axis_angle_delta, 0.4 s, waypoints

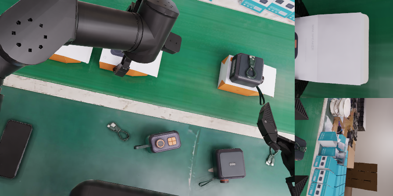R 376 -354 255, 94 23 -26, 25 -97 3, 108. L 472 61 24, 1 26 -97, -100 2 -1, 98. Camera 159 35 845, 23 -10 -97, 19 -97 15

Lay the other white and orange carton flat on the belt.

left position: -0.1 0.0 -0.8; rotation: 0.28 0.62 0.74 0.4; gripper: 10.8
